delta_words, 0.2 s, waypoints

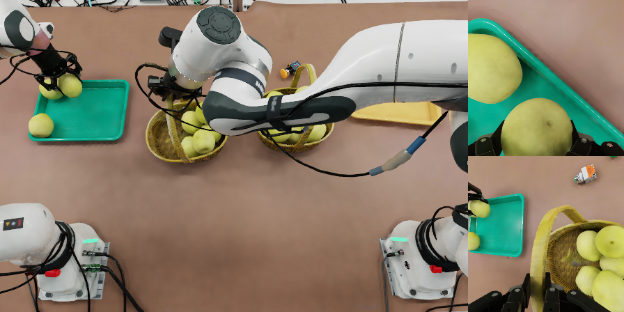R -181 660 415, -44 88 18, 90 44 6, 20. L -593 874 595, 10 98 -16, 73 3 68, 71. Camera 938, -1 94 35, 100 1 0

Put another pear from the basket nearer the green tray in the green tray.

R right 3 down 6 near 2 tipright 1 close 20 L left 13 up 1 near 1 tipleft 2 close 40
